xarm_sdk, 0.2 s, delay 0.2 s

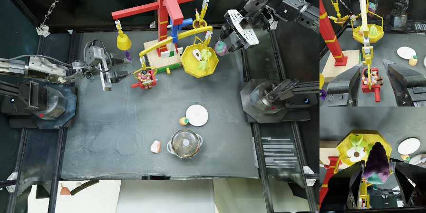R 162 -256 209, -12 29 -95, -93 -36 1, 43. L 82 101 219, 24 -94 -25, -97 -25 0, 32. Camera -257 -3 828, 29 0 -96, -2 -100 0
right.set_servo_cartesian([162.4, -256.0, 208.6, 179.7, 18.1, -69.1])
right.set_gripper_position(578)
left.set_servo_cartesian([81.9, 100.6, 218.6, -178.9, -75.5, -76.8])
left.set_gripper_position(433)

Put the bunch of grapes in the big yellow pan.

right.set_servo_cartesian([175.2, -255.7, 202.2, 179.7, 20.4, -70.1])
right.set_gripper_position(0)
left.set_servo_cartesian([82.0, 100.7, 218.5, -179.2, -75.6, -76.5])
left.set_gripper_position(429)
